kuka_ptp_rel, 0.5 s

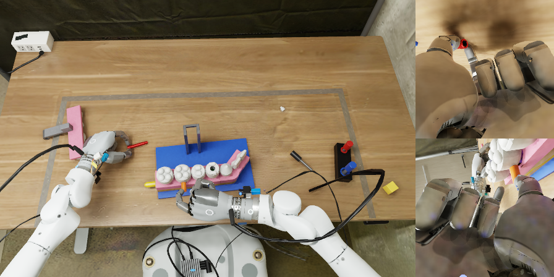R joints -66 -45 -23 -122 -125 26 -34, 374 43 102, 74 41 -53, 8 -84 -54, 22, tips -62 -148 226, -58 -179 227, -31 -146 129, -10 -149 126, 9 -156 117. L joints 54 51 28 -95 16 10 1, 565 235 10, 16 -45 -88, 95 31 1, 10, tips -46 155 214, -47 175 217, -20 149 122, 1 151 118, 20 157 110. Camera 107 0 1036, 42 -2 -91, -6 -100 0

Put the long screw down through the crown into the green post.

R: GRIP(25.1)
L: PTP_REL {A1 1.44, A2 2.91, A3 -2.83, A4 -6.46, A5 -1.97, A6 3.89, A7 -2.55}
L: GRIP(0.0)
